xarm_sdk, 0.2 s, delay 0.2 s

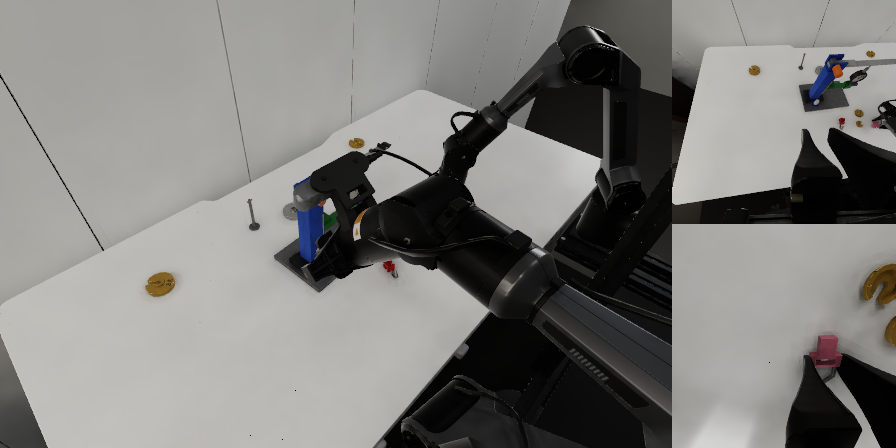R 255 -138 13, -1 3 -100, 92 40 0, 31. L 223 258 290, 64 -9 -76, -10 -99 4, 28. Camera -30 517 686, 50 -52 -69, -72 -69 0
right.set_servo_cartesian([254.7, -138.1, 13.2, -179.9, -1.7, 113.4])
right.set_gripper_position(263)
left.set_servo_cartesian([222.9, 257.7, 290.3, 177.3, -40.1, -4.2])
left.set_gripper_position(236)

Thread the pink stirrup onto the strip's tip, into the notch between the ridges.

right.set_servo_cartesian([255.9, -137.2, 15.9, -180.3, -1.5, 113.4])
right.set_gripper_position(0)
left.set_servo_cartesian([224.2, 256.4, 288.8, 177.3, -40.1, -4.2])
left.set_gripper_position(241)
